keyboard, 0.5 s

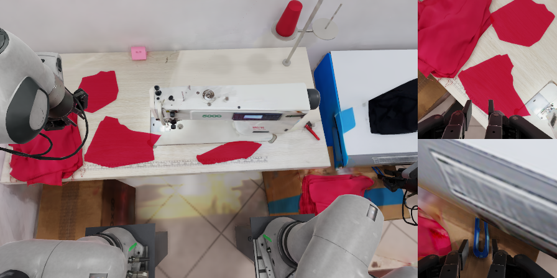R 776 1023 182, -25 87 42, 86 0 51, 36. L -351 668 271, -8 99 6, 66 0 75, 26. Camera 926, 3 95 31, 100 -4 0

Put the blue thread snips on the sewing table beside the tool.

R> w1
